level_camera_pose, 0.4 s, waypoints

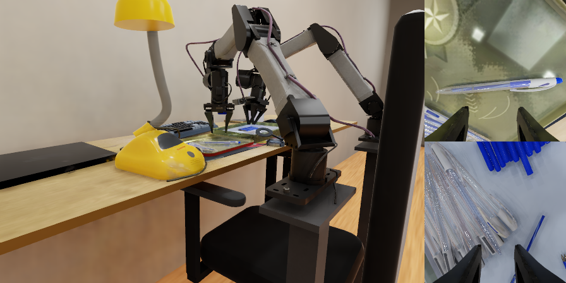R 163 143 1106, -21 95 -23, -46 11 88, 27. L 24 146 916, 0 100 -3, 100 0 -9, 41. Camera 198, 0 20 98, 100 0 0
R541536526479595477454511588027 L506537479500600497600500491041

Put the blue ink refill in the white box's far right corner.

R544538536489599497490502599030 L506535479490600501564505577042
